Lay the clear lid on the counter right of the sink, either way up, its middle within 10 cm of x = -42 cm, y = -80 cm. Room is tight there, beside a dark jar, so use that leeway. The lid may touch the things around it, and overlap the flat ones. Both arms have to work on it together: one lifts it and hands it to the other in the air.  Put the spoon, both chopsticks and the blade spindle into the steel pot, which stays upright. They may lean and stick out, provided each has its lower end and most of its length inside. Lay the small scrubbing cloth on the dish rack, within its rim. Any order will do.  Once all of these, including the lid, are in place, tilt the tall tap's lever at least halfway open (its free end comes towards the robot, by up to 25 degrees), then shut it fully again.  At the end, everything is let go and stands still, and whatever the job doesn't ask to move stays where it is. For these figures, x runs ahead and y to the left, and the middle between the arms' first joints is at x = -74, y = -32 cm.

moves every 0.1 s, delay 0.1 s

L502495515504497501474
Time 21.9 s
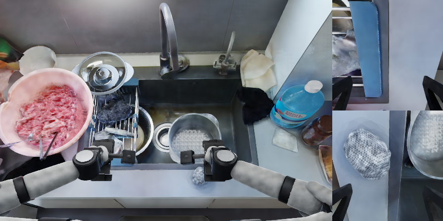C566 R536757315499600498500502600089e592670263 L447756315500600499500499400089e393670263

L503490530508495503474
L505486544512493504470
L507483550514492505486
L507480557516492506485e519503532
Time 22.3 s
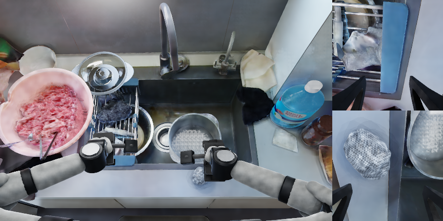C566 R536757315499600498500502600089e592670263 L448752329494599511510512401047e396673270

L508480558516492505493e523502533
L505484557515492505500
L503490555513493505500
L498498556513493505500
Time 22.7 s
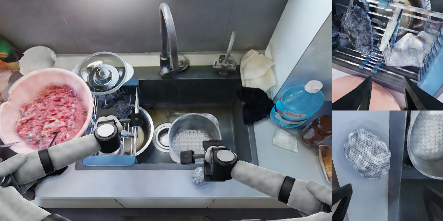C566 R536757315499600498500502600089e592670263 L449748352484595529520531407040e404677282

L495502558513493504500
L492508554511494504500
L492513549509494504500
L494511543508495503500
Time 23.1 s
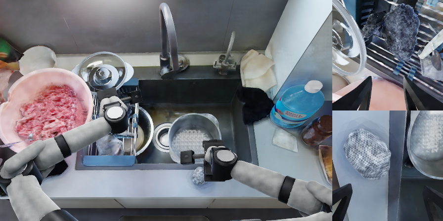C566 R536757315499600498500502600089e592670263 L445750374475588541527547416040e412684290

L496508539508496502500
L499505521505499501500
L502501506
L502499501
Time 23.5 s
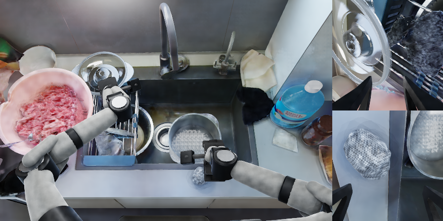C566 R536757315499600498500502600089e592670263 L444752384472584546529553420040e418689294

L500498501
L500498501
L499498501
L499498501
hold
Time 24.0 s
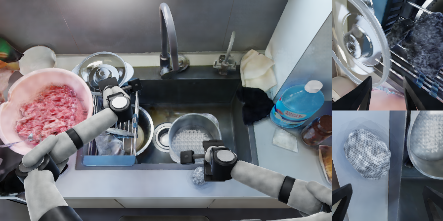C566 R536757315499600498500502600089e592670263 L444752384472584546529553421040e418689294

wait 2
L498506504
L495513508
L492521510
L494525510
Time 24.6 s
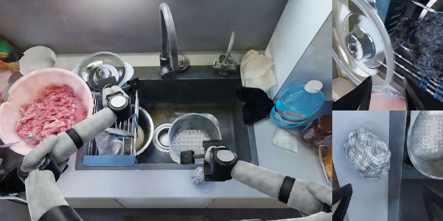C566 R536757315499600498500502600089e592670263 L442756387472584547528554421040e419691294

L496523509
L496520508
L497514507
L498511505
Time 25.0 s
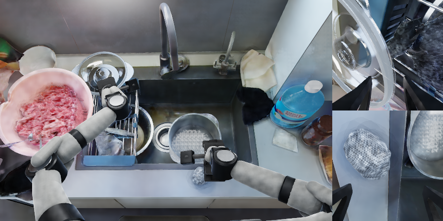C566 R536757315499600498500502600089e592670263 L439763390472584547528554421040e422695295

L500506503
L500503501
L501502500499499500461
L500501500500499500461
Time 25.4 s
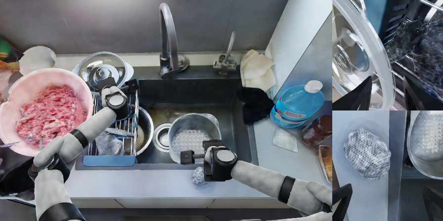C566 R536757315499600498500502600089e592670263 L439764391472584546528554420025e423696296

L501500500500500500476
L500500500500500500488
L500499500500500500489
L499499500500500500489
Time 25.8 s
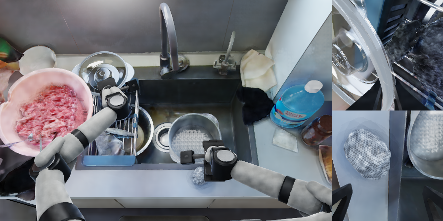C566 R536757315499600498500502600089e592670263 L440765391472584546528553420012e423696296

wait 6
L507493498
L514486496
L525476491
L531471486
R501494501e496487500 L537470478500504500490
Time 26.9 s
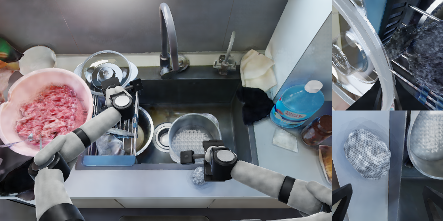C566 R536757315499600498500502600089e592669263 L447757387471584546529554421012e422693296

R502489502e495482499 L537471473501507500490
R503473508502499500492 L531478469501514500490
R502463510503498501492 L520485467501519501490
R504460509504494502478 L513492466501524501490
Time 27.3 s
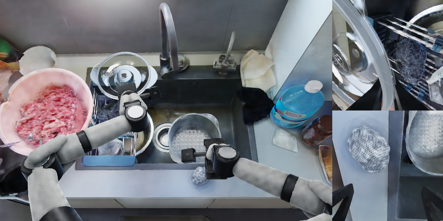C566 R537750316499600498499502600081e591663260 L463748374482584551513554417012e418686293

R503462509506490503483 L513494466501526500490
R500473508509486504476e498474473 L512494466501527500490
R498482509512482505486e497478473 L511493467502527501490
R497487509513480506484 L512492468503527501490
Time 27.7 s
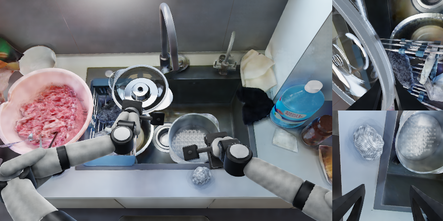C566 R536739318491599507478491597047e591654251 L471747359505584554479553418012e406679283

R498488510514479506493 L513491468503527500490
R497491508514479507500 L513491467502527500490
R497493507513479507500 L514492466502527500490
R497495506512479507500 L514493467502527500490
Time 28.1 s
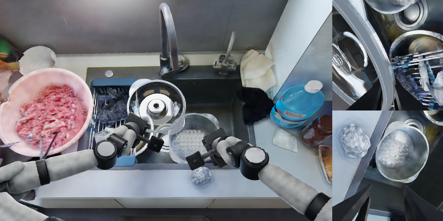C566 R533734322476595522451469581040e591651244 L479745344527583548449555434012e399671274

R496494506513478507500 L515493468502527499490
R496492508513479507500 L512494472502523499490
R496492507512479507500 L511495476502519499490e501484492
R496494506510482506500 L506497487501510500490e503487497
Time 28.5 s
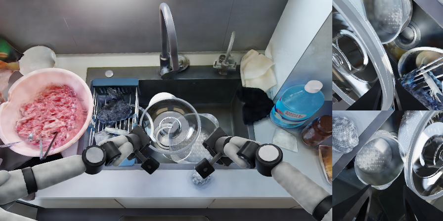C566 R531731325459587528433450555040e592651243 L485743331543582538430557456012e397665268

R496495505509485505500 L501497499501503500490
R496498503505491503500 L499497505
R498500501501497502500 L500499502
hold
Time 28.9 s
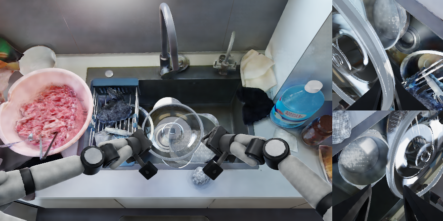C566 R530730326452583529429444542040e592652244 L485743330543582537428556459012e397663267

hold
hold
hold
hold
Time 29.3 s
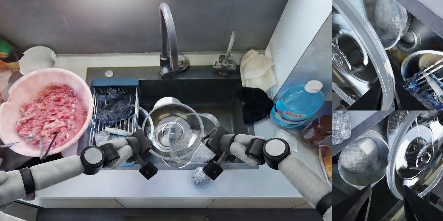C566 R530730326451582529429443542040e592652245 L485742330544582537429557459012e397663267

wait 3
R496507502
R492513504
R489519504
R489521505
